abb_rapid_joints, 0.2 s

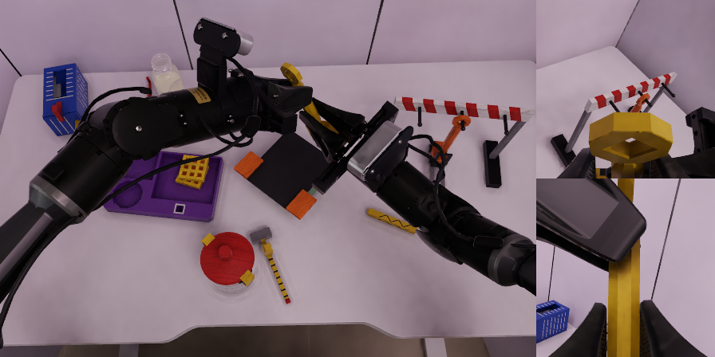R joints 29 84 -39 -22 -50 4, 336 -42 342, 68 72 13, 70 -69 17, 14. L joints -34 87 -83 -41 32 21, 343 -17 380, 48 -77 -41, -68 -63 38, 24. Camera -6 7 850, 44 2 -90, -1 -100 -3
T_ROB_R: MoveAbsJ [28.5,84.0,-39.0,-22.0,-49.6,4.2], vmax, fine, tool0;
T_ROB_R: g_MoveTo 13.8;
T_ROB_L: MoveAbsJ [-34.3,86.9,-82.5,-40.6,32.5,21.1], vmax, fine, tool0;
T_ROB_L: g_MoveTo 24.3;

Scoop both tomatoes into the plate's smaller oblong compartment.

T_ROB_R: MoveAbsJ [28.5,84.0,-39.0,-22.0,-49.5,4.2], vmax, fine, tool0;
T_ROB_R: g_MoveTo 0.0;
T_ROB_L: MoveAbsJ [-34.8,87.0,-82.5,-40.3,31.6,21.3], vmax, fine, tool0;
T_ROB_L: g_MoveTo 0.0;
